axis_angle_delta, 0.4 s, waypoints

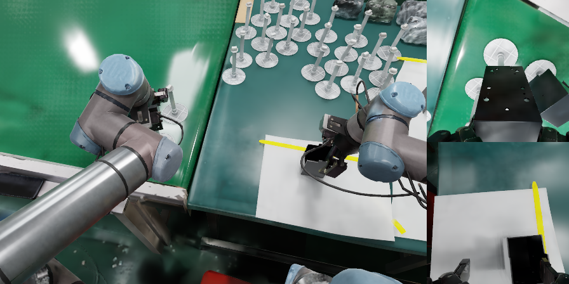R 417 -273 129, 10 20 -97, 96 -28 4, 87. L 548 238 222, 48 11 -87, -23 97 0, 63. Camera 9 8 880, 53 4 -85, 2 -100 -4

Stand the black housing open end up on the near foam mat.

right position: -4.9 2.0 2.4; rotation: 0.95 -0.29 -0.10 32.6; gripper: 8.7
left position: -0.8 -2.2 4.5; rotation: -0.59 0.69 0.43 15.4; gripper: 2.3
